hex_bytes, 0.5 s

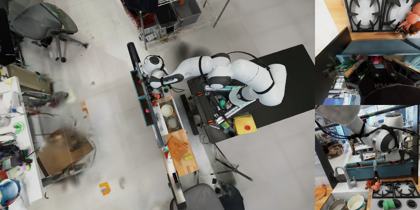R -157 1098 394, -40 91 -11, 30 1 -95, 42. Camera 1360, 0 99 16, 100 0 0

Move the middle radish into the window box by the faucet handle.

742840580800800800FC6
